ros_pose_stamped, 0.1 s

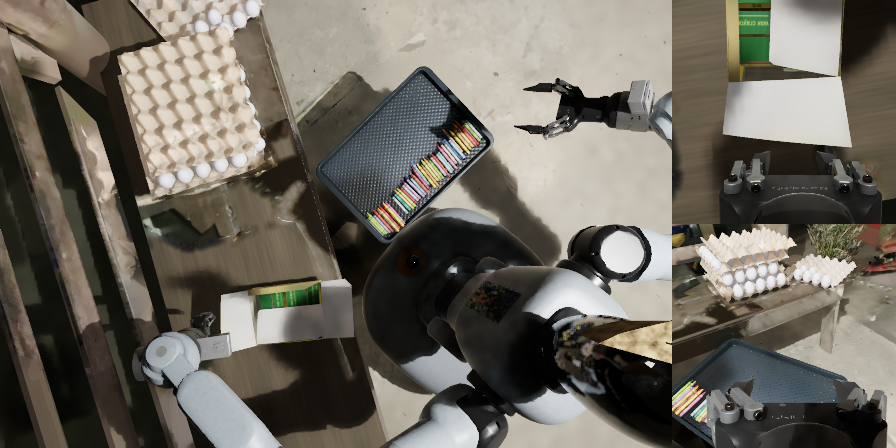R 279 -391 245, 74 35 -57, 41 -91 -2, 85. L 506 450 138, 0 1 -100, -72 69 0, 51. Camera 404 111 1242, 3 -4 -100, -78 -63 0
right_pose: {position: {x: 0.2788, y: -0.3913, z: 0.2449}, orientation: {x: -0.867, y: -0.184, z: -0.452, w: 0.105}}
right_gripper: {position: 0.0848}
left_pose: {position: {x: 0.5063, y: 0.4499, z: 0.1382}, orientation: {x: -0.392, y: 0.920, z: 0.002, w: 0.003}}
left_gripper: {position: 0.0512}

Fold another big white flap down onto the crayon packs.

right_pose: {position: {x: 0.2788, y: -0.3913, z: 0.2449}, orientation: {x: -0.867, y: -0.183, z: -0.451, w: 0.105}}
right_gripper: {position: 0.0856}
left_pose: {position: {x: 0.4969, y: 0.4375, z: 0.1293}, orientation: {x: -0.391, y: 0.920, z: -0.002, w: 0.000}}
left_gripper: {position: 0.0498}
